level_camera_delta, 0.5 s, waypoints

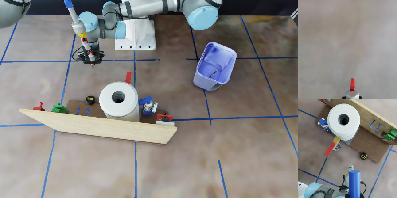R -203 264 414, 2 100 -1, -90 1 -44, 17. L -297 765 583, -23 97 8, -95 -20 -25, 19. Camera 817, 3 91 42, 100 -4 0

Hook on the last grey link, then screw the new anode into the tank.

R500500500500500500484 L488470429426594538481
